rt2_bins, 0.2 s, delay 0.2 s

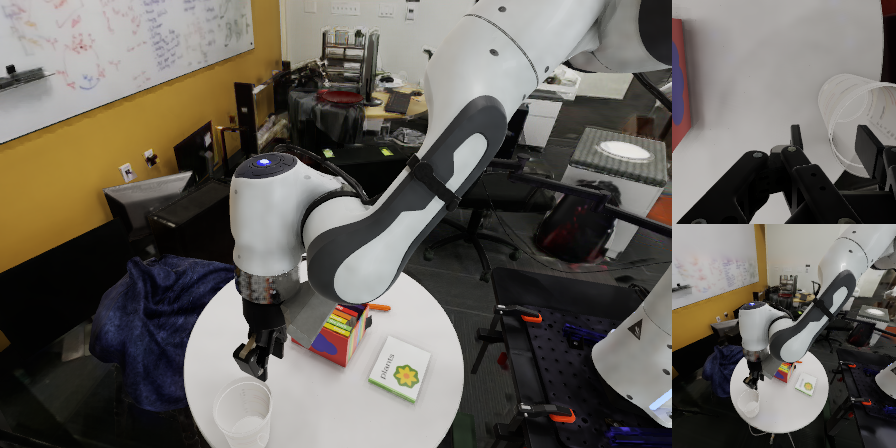R 637 151 148, 4 7 -100, 24 97 8, 44. Camera 486 473 668, 13 -81 -57, -98 -19 4

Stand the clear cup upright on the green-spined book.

0 128 128 129 129 127 129 128
